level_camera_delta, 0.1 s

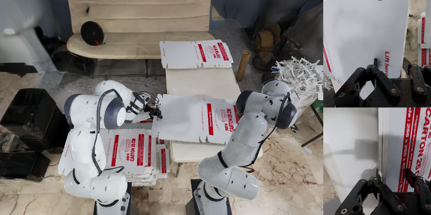R 565 1088 666, -61 79 5, -78 -62 7, 58. L -19 1091 655, 62 78 -6, -78 62 6, 56. Camera 1152, 0 82 57, 100 -1 0

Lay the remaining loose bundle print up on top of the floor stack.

R464492496501500500462 L473491494500500499460
